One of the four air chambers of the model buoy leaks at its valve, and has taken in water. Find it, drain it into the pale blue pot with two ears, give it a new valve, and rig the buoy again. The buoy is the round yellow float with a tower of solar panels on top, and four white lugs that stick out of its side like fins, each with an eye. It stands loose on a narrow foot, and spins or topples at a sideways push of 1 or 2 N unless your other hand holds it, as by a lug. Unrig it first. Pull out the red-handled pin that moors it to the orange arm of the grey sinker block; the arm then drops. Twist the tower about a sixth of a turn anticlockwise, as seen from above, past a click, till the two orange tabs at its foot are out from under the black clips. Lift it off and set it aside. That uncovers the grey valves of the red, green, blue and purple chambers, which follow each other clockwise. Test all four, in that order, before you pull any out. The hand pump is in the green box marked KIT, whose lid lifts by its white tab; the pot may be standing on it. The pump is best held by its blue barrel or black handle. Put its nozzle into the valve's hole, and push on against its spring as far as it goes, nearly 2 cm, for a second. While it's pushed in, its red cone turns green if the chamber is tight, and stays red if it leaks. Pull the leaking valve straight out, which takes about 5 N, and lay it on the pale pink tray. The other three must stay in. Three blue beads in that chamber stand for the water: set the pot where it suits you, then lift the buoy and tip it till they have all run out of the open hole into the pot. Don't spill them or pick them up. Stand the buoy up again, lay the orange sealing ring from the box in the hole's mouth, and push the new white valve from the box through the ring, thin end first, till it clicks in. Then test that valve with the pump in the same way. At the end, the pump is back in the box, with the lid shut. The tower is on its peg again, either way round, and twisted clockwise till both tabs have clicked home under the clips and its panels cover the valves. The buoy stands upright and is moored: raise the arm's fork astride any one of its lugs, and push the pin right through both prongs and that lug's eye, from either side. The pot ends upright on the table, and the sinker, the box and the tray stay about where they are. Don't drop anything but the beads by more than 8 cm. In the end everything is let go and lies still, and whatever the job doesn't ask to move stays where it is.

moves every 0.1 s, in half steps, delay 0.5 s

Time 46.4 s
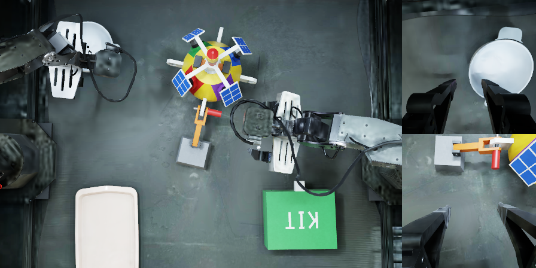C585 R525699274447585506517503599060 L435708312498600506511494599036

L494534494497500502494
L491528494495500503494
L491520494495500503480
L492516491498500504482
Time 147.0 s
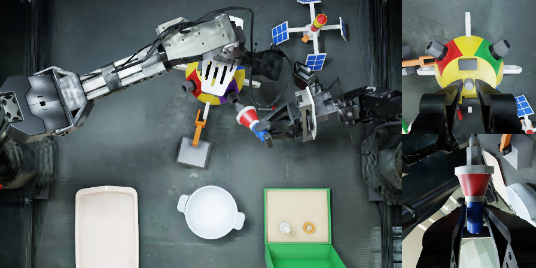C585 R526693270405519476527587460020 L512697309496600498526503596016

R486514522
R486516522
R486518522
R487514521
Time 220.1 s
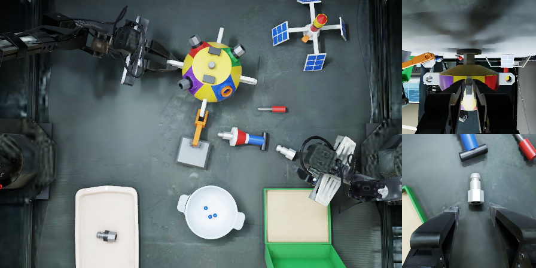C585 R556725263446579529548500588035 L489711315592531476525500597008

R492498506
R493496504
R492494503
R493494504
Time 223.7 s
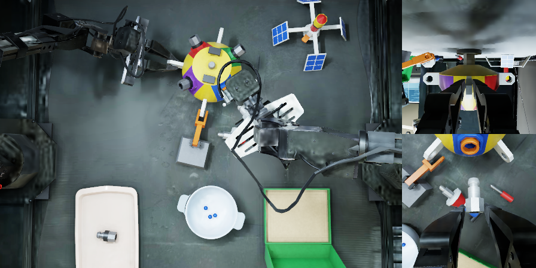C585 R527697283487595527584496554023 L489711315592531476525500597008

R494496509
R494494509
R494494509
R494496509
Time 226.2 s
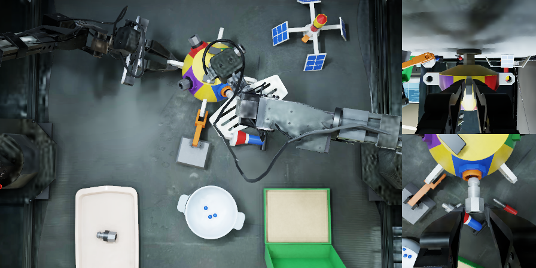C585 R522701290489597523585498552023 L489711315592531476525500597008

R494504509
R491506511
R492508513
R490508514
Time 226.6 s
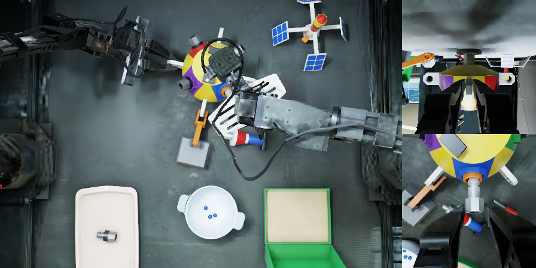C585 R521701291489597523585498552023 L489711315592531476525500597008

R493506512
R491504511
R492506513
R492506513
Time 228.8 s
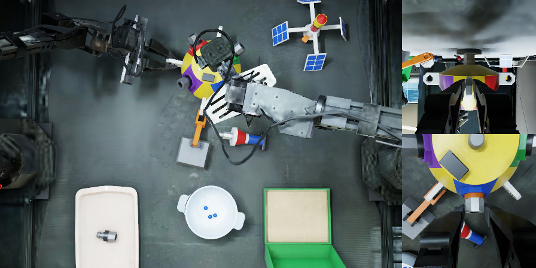C585 R518705296489597523585498552023 L488711316592531476525500597008

hold
hold
hold
R506494491
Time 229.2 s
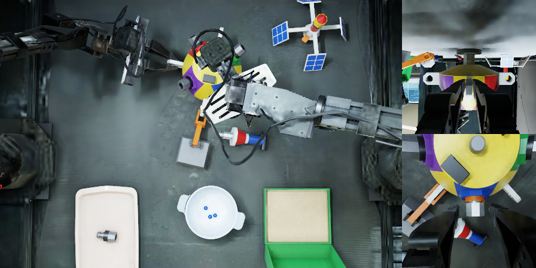C585 R518705296489597523585498553037 L489711316592531476525500597008

R512488482
R521476467
R527464450
R515476444502478518500
R502494446504460534500
R490506453508450548500
R490514456512448550500
R496524455515448550500
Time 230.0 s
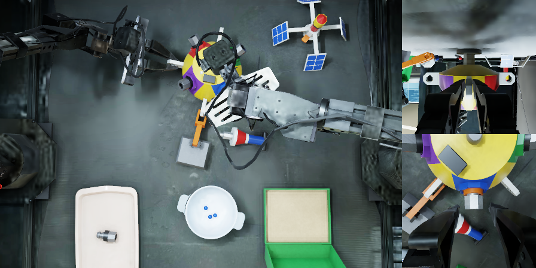C585 R520702292490597523586497552037 L489711316592531476525500597008

R506532455519450550500
R521544457521454546500
R537554458524456542500
R558558461527460537500
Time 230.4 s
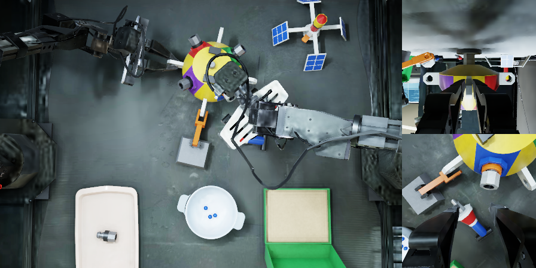C585 R518703285462590520567512573037 L489711316592531476525500597008

R575558464530466533500
R584548474528476527500
R586542481526482521500
R572532485521488513500
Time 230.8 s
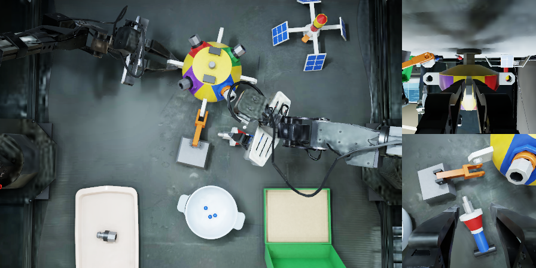C585 R519710278434574515538516591037 L489711316592531476525500597008

R560524488514494507500
R539518493506498501500
R523514494
R515512497
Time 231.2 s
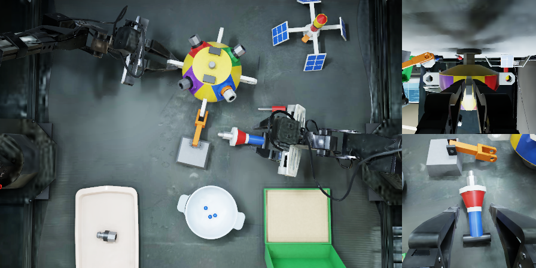C585 R528716273420559512519505598037 L489711316592531476525500597008

R513514498
R513512498
R513514498
R509510499
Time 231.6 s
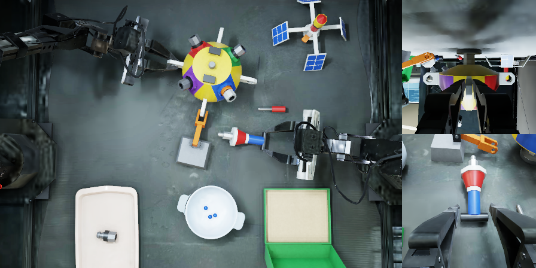C585 R535718272416552513515498599037 L489711316592531476525500597008

R504506499
R504504499
hold
hold
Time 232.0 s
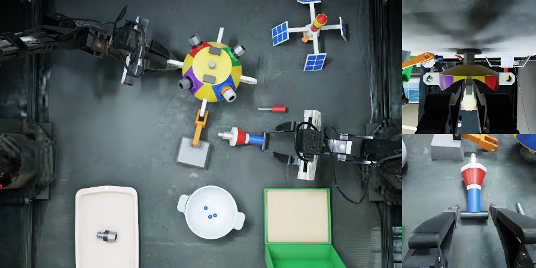C585 R536719272416553513515499599037 L489711316592531476525500597008

hold
hold
R483510504501500502500
R466520506498500504500
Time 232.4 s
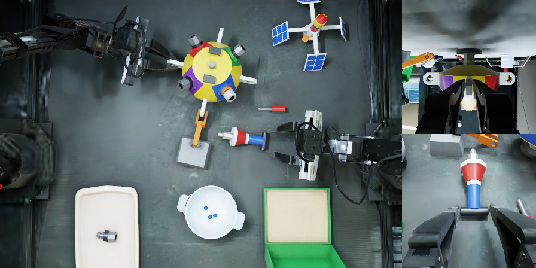C585 R537720272417554513515499599037 L489711316592531476525500597008

R454524507
R449522510
R453514510
R461510510
R473510506
R479506505
R489504505498502501492
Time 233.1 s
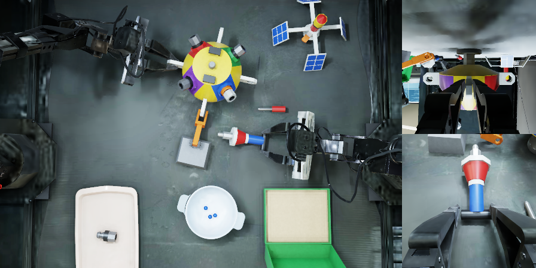C585 R533724272417554512514499599037 L489711316592531476525500597008

R495506503500502500492
R498504501500502500495
R500504500
R500504500
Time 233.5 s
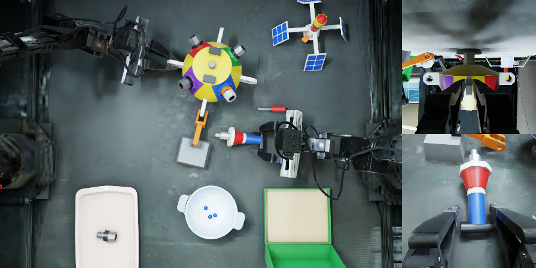C585 R527726273416552513514499599038 L489711316592531476525500597008

R501506502
R503504501499500498468
R503502501499500498468
R503502501499500498469
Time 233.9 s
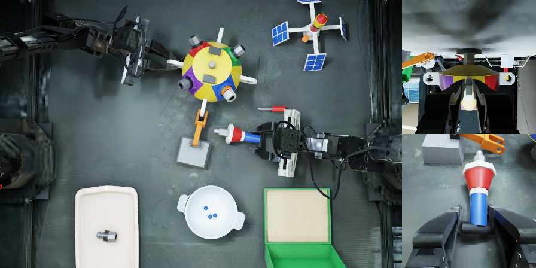C585 R526726273415551513515499599032 L489711316592531476525500597008

R503502501499500498470
R501500502499502498470
hold
hold
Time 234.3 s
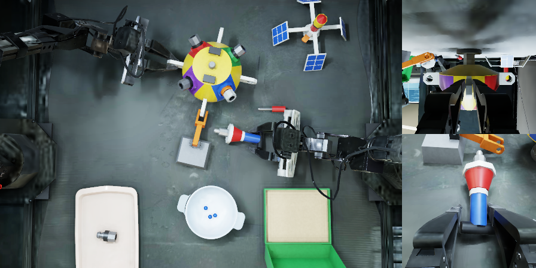C585 R526726273415551513515499599031 L489711316592531476525500597008

hold
hold
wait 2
R503500501499500498514
R501498502499500498510
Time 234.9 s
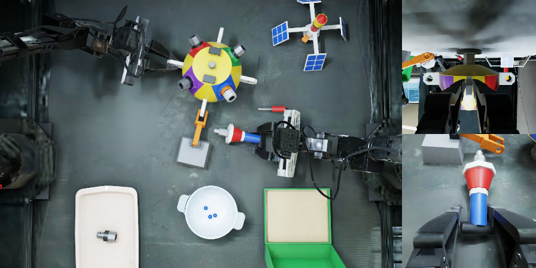C585 R526726273415552513515499599031 L489711316592531476525500597008

R501498502499500498508
R499494503
R501484502
R505480504496502498500
R509470503495502486500
R512464504494502477500
R511464505496502476500
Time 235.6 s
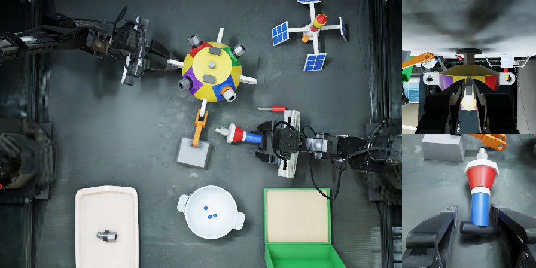C585 R527727273416553513514499599041 L489711316592531476525500597008

R507466507497502478500
R506468508498502487500
R504470509500504493500
R497474509
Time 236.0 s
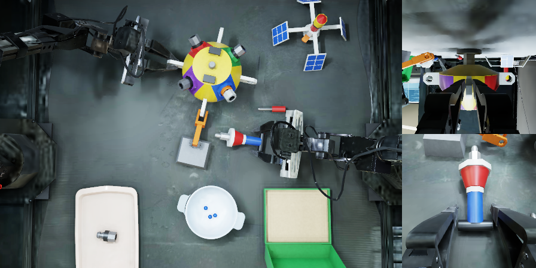C585 R530725272422562511514499599041 L489711316592531476525500597008

R492480506
R487482506500502507500
R485480506500500507500
R485482506502500506500
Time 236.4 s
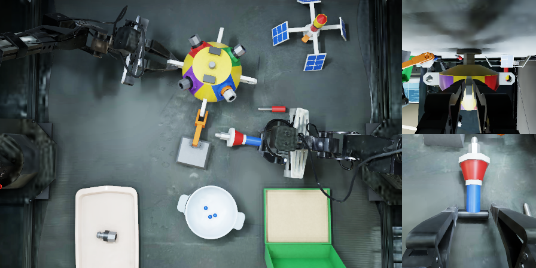C585 R533723272431572511514499599041 L489711316592531476525500597008

R487484506502502506500
R490488507
R492492503
R496494501
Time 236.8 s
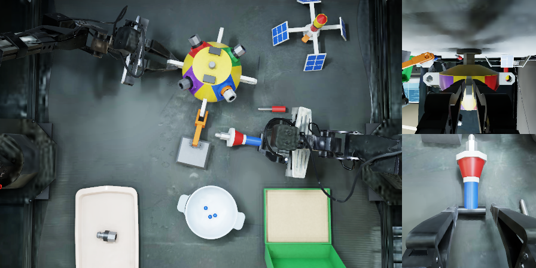C585 R534722272432572511515499599041 L489711316592531476525500597008

R498496501
hold
hold
hold
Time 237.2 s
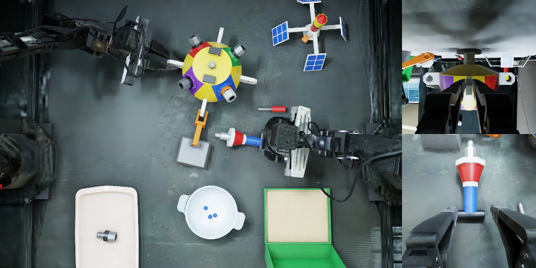C585 R533721273431571512515499599041 L489711316592531476525500597008

hold
R489512498
R479524495498502501500
R473534492
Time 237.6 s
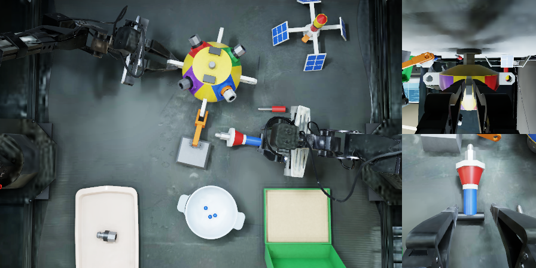C585 R532720273430570512515499599041 L489711316592531476525500597008

R474536491
R478530493
R482526495
R488520496
R493516493
R497512492501498497490
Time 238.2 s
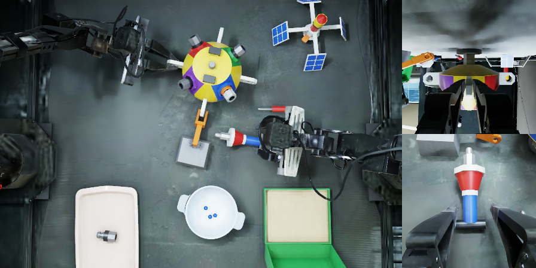C585 R529723274429569513517500598041 L489711316592531476525500597008

R500510493501498497490
R502508492501498497494
R503506491
R502506492
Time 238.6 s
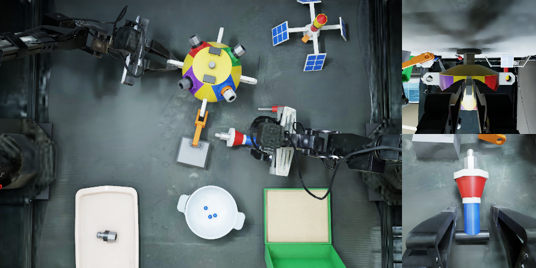C585 R526726274429569513517500598041 L489711316592531476525500597008

R502506492
R504506492499498498469
R506504494499500498469
R505504497499500498479
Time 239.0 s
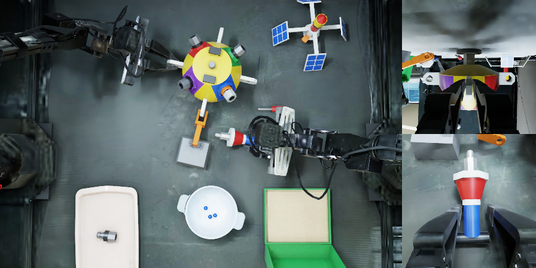C585 R525726274429569513518499598031 L489711316592531476525500597008

R505502497500500500479
R505502497500498500479
R503502498
R504504499
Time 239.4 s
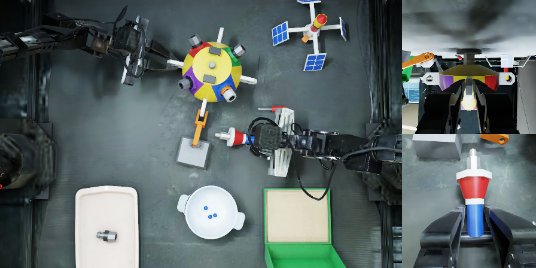C585 R525727273429570513517499599022 L489711316592531476525500597008

R504502502
R504502502
hold
hold
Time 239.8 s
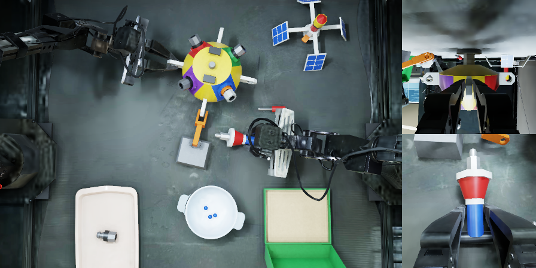C585 R525727273429569512516499599022 L489711316592531476525500597008

R501486502
R501476504502502499490
R501450504
R496430508
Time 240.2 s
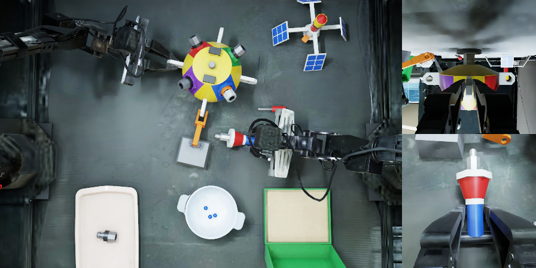C585 R525727273429569512516499599022 L489711316592531476525500597008

R485412496491504501490
R477406484481506501490
R469412472461514492490
R465422459444522485490
R470426455437532478490
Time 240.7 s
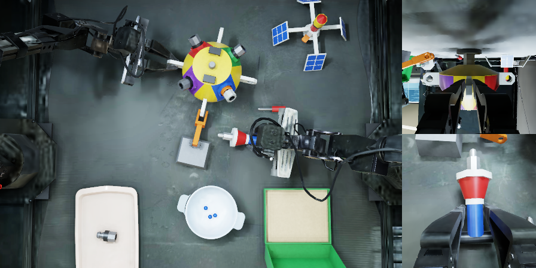C585 R527724273431571513517499599022 L489711316592531476525500597008

R478424467440540473490
R493422490454544468490
R505420504464548464490
R517420518474552462490
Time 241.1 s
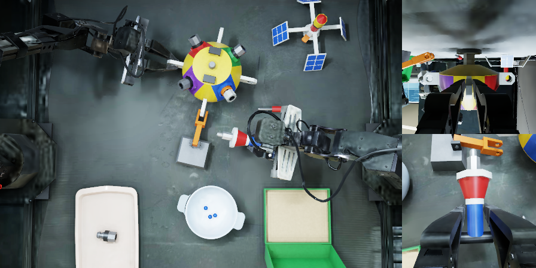C585 R525711269437578504526515596022 L489711316592531476525500597008

R525418526481556462490
R521428541489554466490
R518440551494550470490
R500470550499530484490
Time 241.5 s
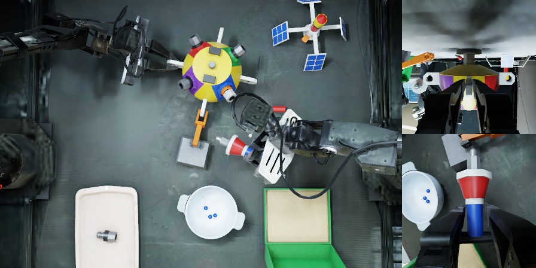C585 R526702264455589493557535574022 L489711316592531476525500597008

R486492543501512494490
R481500532
R481496522
R486492515
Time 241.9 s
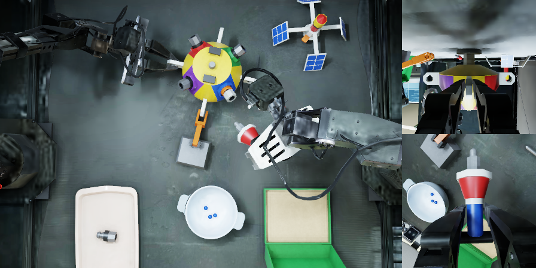C585 R532693267472596495583527549022 L489711316592531476525500597008

R487490509
R488486508
R491488508
R490486507
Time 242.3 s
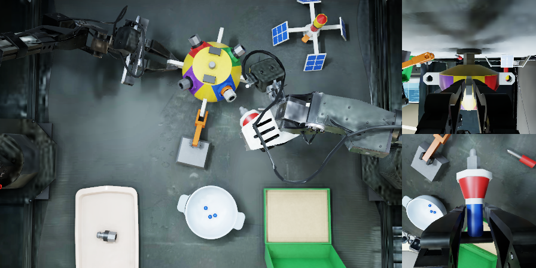C585 R532692273478598497589521540022 L489711316592531476525500597008

R490486507
R494488506
R498494504
hold
hold
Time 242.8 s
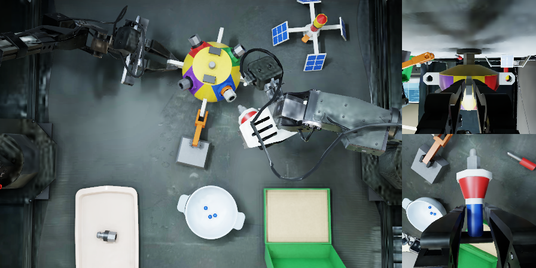C585 R531692274478597497589521540022 L489711316592531476525500597008

hold
hold
R492506506502502499490
R484514508503502498490
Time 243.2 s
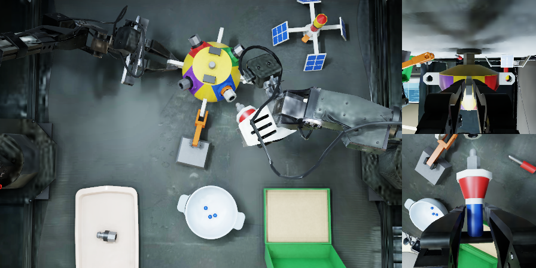C585 R530691275477597498589522540022 L489711316592531476525500597008

R486512507
R492508503
R496502498
hold
R499502496
hold
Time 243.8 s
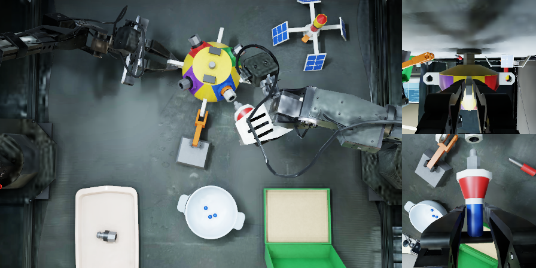C585 R529693276478597499589521540022 L489711316592531476525500597008

hold
hold
hold
hold
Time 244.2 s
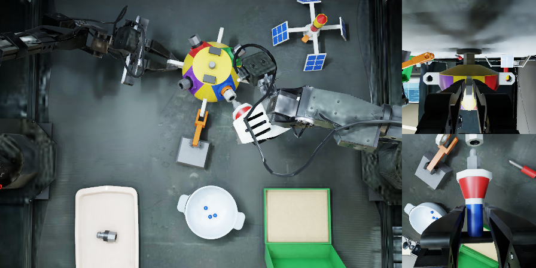C585 R529693276478597499589521540022 L489711316592531476525500597008

hold
hold
hold
hold
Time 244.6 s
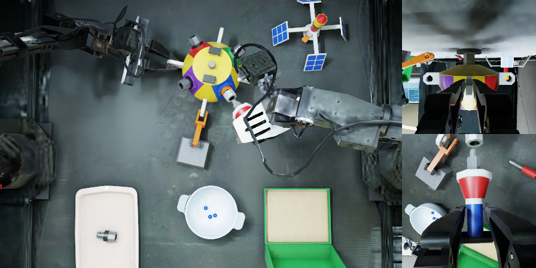C585 R528693276477597499589521540022 L489711316592531476525500597008

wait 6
R501504504
R498508508501502502490
R498510511
R496512512
R496512515
R495510518
R493510522
R490510524
R485510527
R481510532
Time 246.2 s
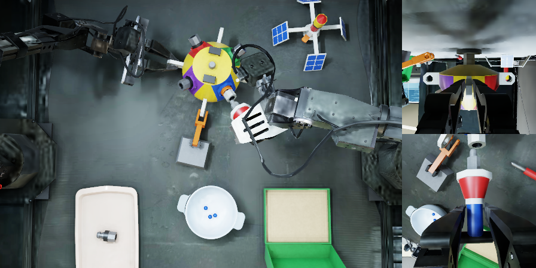C585 R527694277476597500589522540022 L489711316592531476525500597008

R482510531
R482510531
R486506526
R487504528
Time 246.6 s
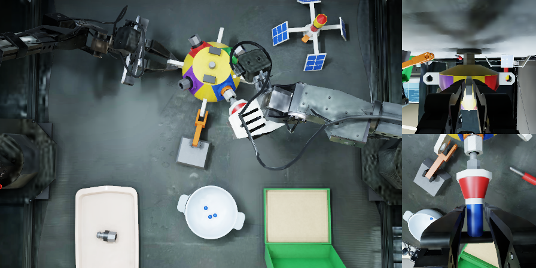C585 R526697279477597500589521540022 L489711316592531476525500597008

R491500526 L502500496
R494496516 L504502495
R495496513 L503502493
R495494513 L502500496
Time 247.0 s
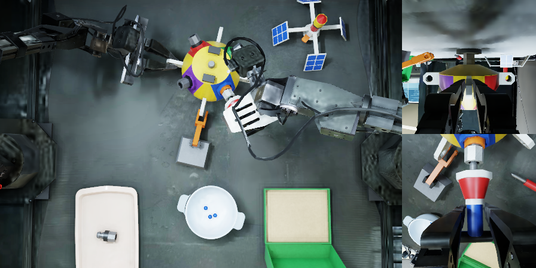C585 R524699281478598499589521540022 L488711316592531476525500597008

R495494513 L504500495
R496496512 L502502496
R497494509 L503500493
R497496507 L503500493
